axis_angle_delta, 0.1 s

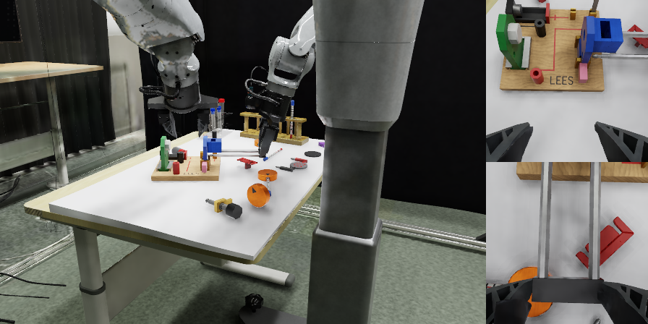R 261 -235 65, 25 14 -96, 45 -89 -1, 53. L 371 -36 144, 22 -44 -87, -89 -46 1, 49. Camera -139 736 389, 41 -85 -32, -90 -43 0

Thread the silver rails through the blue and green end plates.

right position: 0.4 0.0 0.0; rotation: -0.87 -0.26 -0.41 0.3; gripper: 1.2
left rotation: 0.39 0.83 0.40 0.1; gripper: 5.0
